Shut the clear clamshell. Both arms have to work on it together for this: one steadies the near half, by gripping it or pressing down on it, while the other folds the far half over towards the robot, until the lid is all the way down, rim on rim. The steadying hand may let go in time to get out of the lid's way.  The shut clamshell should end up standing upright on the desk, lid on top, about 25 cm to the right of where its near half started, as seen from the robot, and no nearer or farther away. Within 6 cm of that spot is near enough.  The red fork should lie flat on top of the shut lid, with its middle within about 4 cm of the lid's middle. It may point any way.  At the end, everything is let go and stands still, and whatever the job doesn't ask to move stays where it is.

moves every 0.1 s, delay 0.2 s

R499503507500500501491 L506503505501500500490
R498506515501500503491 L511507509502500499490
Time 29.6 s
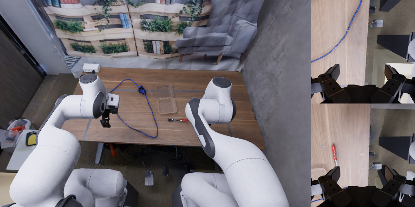C556 R569698350501600500497500400085e563613232 L441699355502600498500498400085e439612238

R497512528502500506484 L522513517503500498481
R495518539501500508491 L532520522503499497490
R493521543500499510493 L536524524502498496491
R491524547499498511491 L538527526501498496490
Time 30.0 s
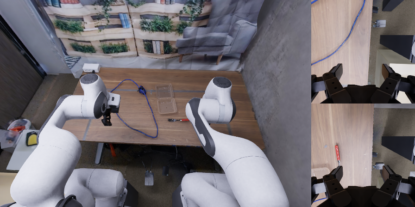C556 R569698353500600503497503400075e563613233 L443699357502600501499501400075e439612238

R490524550499498511492 L538529528501498496490
R489524551500498512491 L539529529501497496490
R491518539500498509500 L530523522500497496500
R491518539500498509491 L531522522500497496491
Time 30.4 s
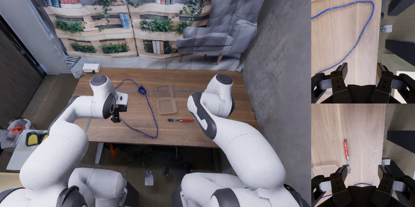C556 R568704366491599506496506400059e565608247 L453705365505600507499507400056e438609246

R491518541501499509491 L532520525501498496491
R490519546501499511493 L537521529502497496491
R492516536501499508500 L531518523501498496500
R493518539501498508491 L532521524501498496490
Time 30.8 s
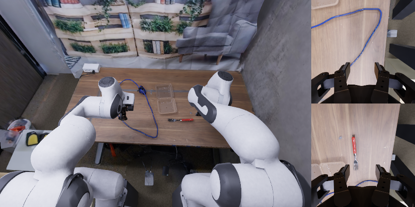C556 R567708377484598508496507400050e567605260 L461710370508599510500510400047e439607254

R492520542501498509491 L534522526501497496490
R491521547502498510492 L537524529502497495491
R493518538501499508500 L531520523500497496500
R494520540501499508492 L532522524500498496490
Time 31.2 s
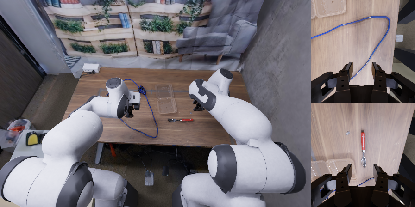C556 R566712386478597509497509400041e567605271 L468714376510599513501513401037e440605261

R493520543502499508492 L534523526501497496490
R492521548503499509493 L538524530502497495491
R494518539502499507500 L531521523501498496500
R495520541502499507491 L532523524500498496491
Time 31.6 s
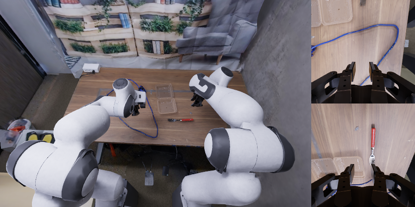C556 R565717397469594511496511401033e567606284 L478719383513598517502517402027e442605271

R494521543502499508491 L534523526501497496490
R493522548503499509492 L538524530502497495490
R496518538502499507500 L532521523501497496500
R496520540501498508491 L533523524501498496490
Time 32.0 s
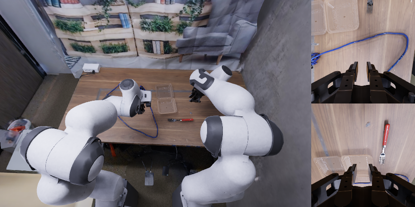C556 R564721408463592514496513401024e567609296 L486723389515597521503520402018e445605280

R496520542502498509491 L534524526501497496491
R496520547502498510492 L537525529502497495491
R497517537501499508500 L530522523501498496500
R495519539501499509491 L531524525502498496493
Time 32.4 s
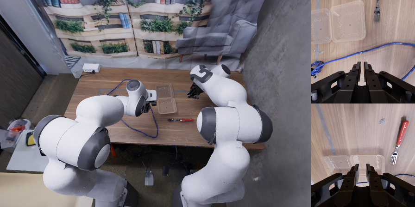C556 R563725417458589516495515401015e567613305 L493727394518596523504523403008e447606289

R493519542502498510491 L532525527502498497492
R491520547503498512492 L536526530503498496493
R493516537502498510500 L530523524502498497500
R494518539502498510494 L529527525502498498500
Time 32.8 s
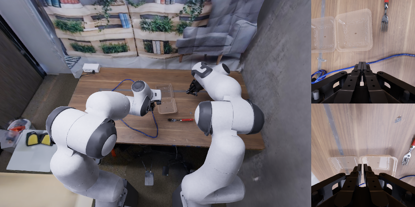C556 R563730428453586517494516402006e567619315 L502732400521594527506526404001e450609298

R493519542502498510494 L528530526502498498500
R491520548503498511495 L530532530503498497499
R492516539503499510500 L523528525502499498499
R490520539503499510500 L521531525502499498499
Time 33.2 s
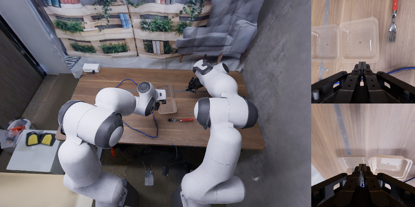C556 R562735439446582518494518402001e570628325 L511737407524592530508529405001e454614308

R487522540503499511500 L519534526503498498499
R484523543503498512499 L521536528504498498499
R487518535503498510499 L517530522503498499499
R487519533503498509499 L514526518
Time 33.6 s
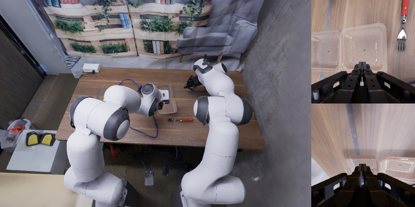C556 R560740450441578520493520402001e572637333 L517744412526591533509532406001e458619316

R487517530503499509499 L511520514
R486515528503499509499 L508515513
R486513526503499509499 L507512511501499499499
R488512522503499508499 L506512510
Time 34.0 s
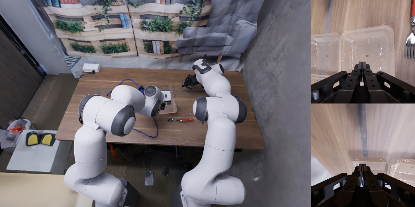C556 R557745458436574521492521403001e574647340 L521750416527590534510533406001e462624321

R491509518502499507499 L505512508
R492507515502499507499 L504511506
R493506514502500507499 L504510505
R493505513502500507499 L504509505
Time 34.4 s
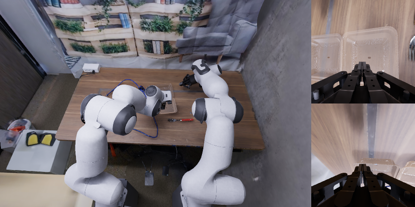C556 R554749463434572522492522403001e574654343 L522751418527590535510533406001e462626323

R493506512502500506499 L503508504
R492506512501500506499 L503508504
R493505511501499506499 L503508504
R494503509501500506499 L502506503
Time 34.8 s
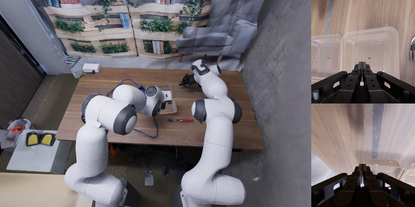C556 R553750465432570522492523403001e575657344 L522752418527590535510534406001e463626323

R496502507501500505499 L501503502
R497501505501500505499
R496500504500500505499
R496500503500500505499 L499497500
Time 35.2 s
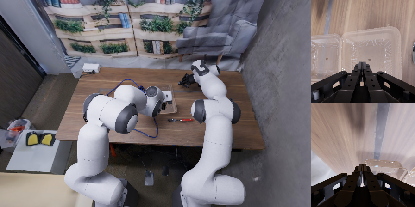C556 R553751467431569523492524403001e575660345 L523754419527590535511533406001e463628325

R497501503500500504499 L499498499
R499502502 L499498499
R499502502 L498499498
L498499498
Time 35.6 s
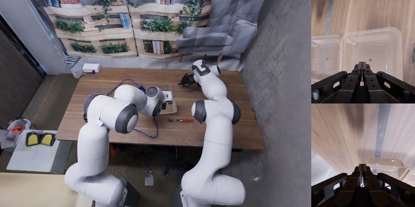C556 R552751467429567523491523403001e576661346 L523754419527589535511534406001e463628325

L499499498
L499499498
L498499498
L498499498
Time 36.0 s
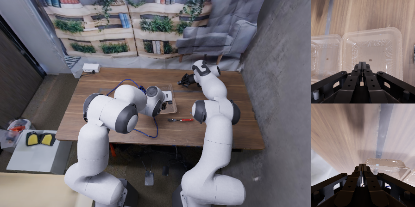C556 R552752468428566523491523403001e576663346 L523754419527589535511534406001e463628325

L499499498
L499499498
L499499498
L499499498
L499499498
L499499498
L499498498
L499498499
L499498499
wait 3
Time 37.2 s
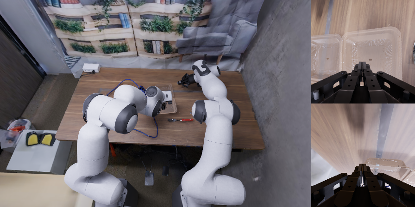C556 R552751468428566523491524403001e576663346 L523753419527589535511534406001e463628325

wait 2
R499503498 L502503499
R498505497 L503506499
R498507497 L504508498
R497508497 L505510498
R497509498 L506511499
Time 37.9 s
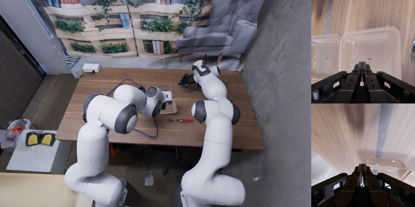C556 R552752468428566523491524403001e576663346 L522753419527590535511534406001e463628325

R497509499 L506512500
R497510500 L507513501501501500499
R497510501501502499499 L507515502
R497510502501503499499 L507515503
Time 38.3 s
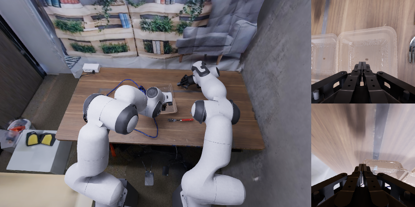C556 R551754466428566521492523403001e576663346 L523755417527590534510533406001e464628324

R497511502502503499499 L507517504
R496511502502503500499 L507518504
R496510502 L507517505
R496510502 L507518506
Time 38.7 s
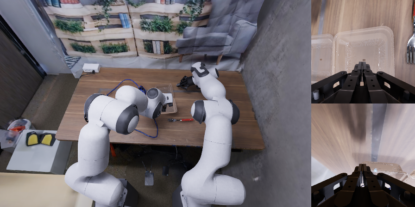C556 R550756466428566521492523403001e575663346 L524756416527590534509532406001e464628325

R496510503 L506518507
R496510504 L506517507
R496511504 L506517508
R496512504 L506518508
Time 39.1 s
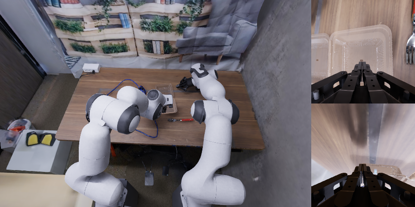C556 R549758465428566522492523403001e575663346 L524759415527590533509532406001e465629326

R496512504 L506517509
R496512504 L507516509
R495513504 L507515510
R496512505 L507513510
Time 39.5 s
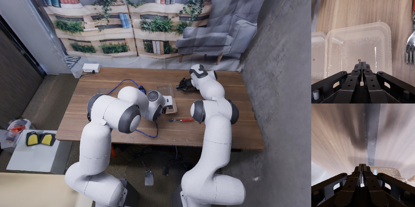C556 R548760464428566522492523403001e575663346 L524761414526590533509532406001e465631327

R496509505 L507513511
R498507506 L507513511
R498505506 L507514511
R499504506 L508514511
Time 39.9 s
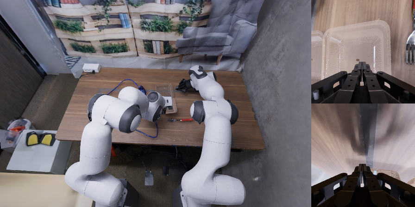C556 R547762463428566522492523403001e575664347 L523763414526591533509532406001e466631327

R499504506 L508515511
R499504505 L508515511
R499503503 L507515512
R500502502 L507515512
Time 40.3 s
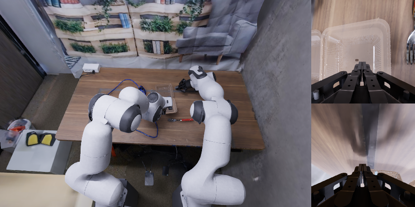C556 R547763464429566523491524403001e574664347 L523764414526591533509532406001e466632328

R500500502 L507515512
R501499502 L507515511
R501498502 L507515511
R501498502 L507515511
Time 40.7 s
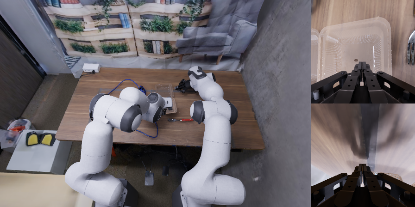C556 R547764465429566524490524403001e574665347 L523766414526591533509532406001e466633329

R501498502 L507514511
R501498502 L507513511
L507513510
L507513510
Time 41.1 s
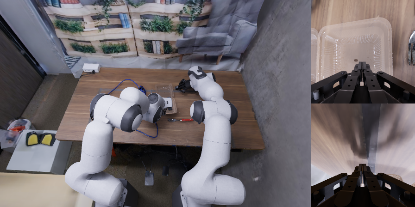C556 R547764465429566524490524404001e574665347 L524766414526590534509532406001e467634329

L506514509
R500500500 L500500500
L500500500
hold
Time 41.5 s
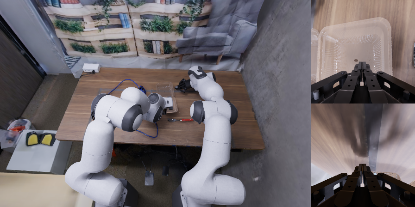C556 R547763465429566524490525404001e574665347 L525766416527589535510534407001e467635330

hold
R498500501 L499503499
R496501501 L499506499
R492501502 L499506499
R488502503 L499506499
R484500502 L499506499
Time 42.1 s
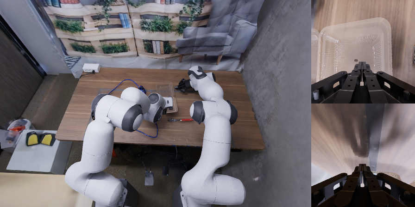C556 R547763466429566524490525404001e574665347 L525766417527589536510534407001e467635330

R482499501 L499506499
R484494501 L499506499
R486490501 L499506499
R492480500499501497499 L499506499
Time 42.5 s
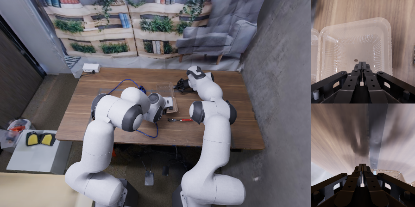C556 R543763466427564524490525404001e574666347 L525766417527589536510534407001e467635330

R496470498499501497499 L500506499
R499459492497499496499 L500506498
R501451484495498495499 L500506498
R501462480494497495499 L500506498
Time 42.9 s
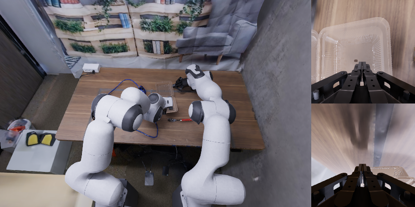C556 R540759468427564525490526404001e573664347 L525766417527589536510534407001e467635330

R505466469492495493499 L500506498
R508469461490493492499 L500506498
R508479464490494492499 L500506498
R509478458490493492499 L500506498
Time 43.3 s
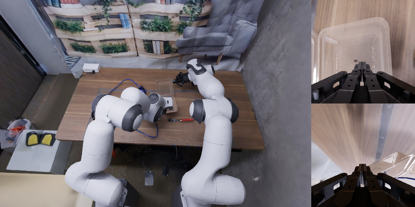C556 R539747468426563523491525404001e573659345 L525766417527589536510534407001e467635330

R510477452489493491499 L500506498
R509484457491494492499 L500506498
R510485451490494491499 L500506498
R511486445490493491499 L500506498
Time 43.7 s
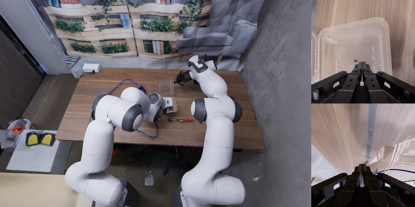C556 R540740461427566514498519402001e573652343 L525766417527589536510534407001e467635330

R510491451491495492499 L500506498
R511493447491495492499 L500506498
R512496443490494491499 L500506498
R512500442491494492499 L500506498
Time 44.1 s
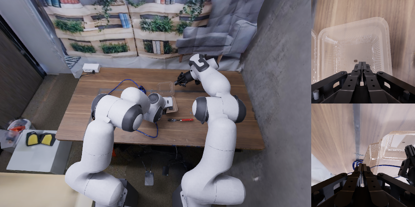C556 R542735452428569506504513401001e573645339 L525766417527589536510534407001e467635330

R512501444492496492499 L500506498
R511500458494497493499 L500506498
R509499469496497494499 L500506498
R507494490497498494499 L499500495
